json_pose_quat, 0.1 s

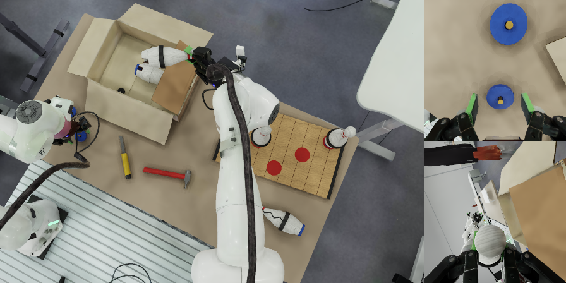R 739 86 256, 27 92 -29, -33 -19 -92, 26. L 355 376 27, 0 0 -100, 86 -52 0, 65. Camera 372 -188 1262, 15 9 -99, 44 -90 -1
{"right": {"position": [0.739, 0.086, 0.256], "rotation": [0.597, -0.771, 0.220, -0.005], "gripper": 0.026}, "left": {"position": [0.355, 0.376, 0.027], "rotation": [0.001, 0.871, 0.491, 0.001], "gripper": 0.065}}

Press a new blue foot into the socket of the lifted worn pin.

{"right": {"rotation": [0.598, -0.771, 0.220, -0.004], "gripper": 0.000}, "left": {"position": [0.356, 0.375, 0.023], "rotation": [0.001, 0.869, 0.495, 0.001], "gripper": 0.024}}
